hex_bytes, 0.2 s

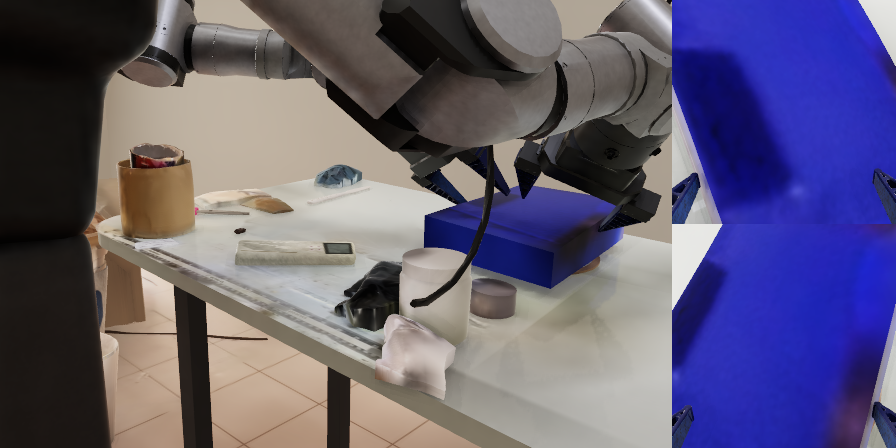R 302 202 810, 0 63 78, 89 35 -29, 103. L 215 206 893, 77 64 -4, 30 -42 -86, 103. Camera 283, 0 27 96, 100 -1 0

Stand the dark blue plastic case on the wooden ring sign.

7D280F82C8008008000057D07E28288057F8807000
